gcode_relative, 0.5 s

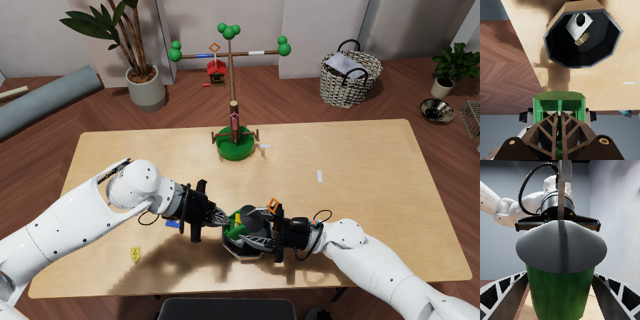R 362 -14 191, 4 96 26, 100 -4 -2, 56. L 364 18 200, -2 -74 -67, 100 -2 0, 0. Camera 5 -15 974, 57 1 -82, 1 -100 -1

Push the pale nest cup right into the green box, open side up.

T1 G91 G1 X0.0 Y0.0 Z0.0 A0.0 B0.0 C0.0 S15.5
T2 G91 G1 X0.8 Y25.8 Z15.9
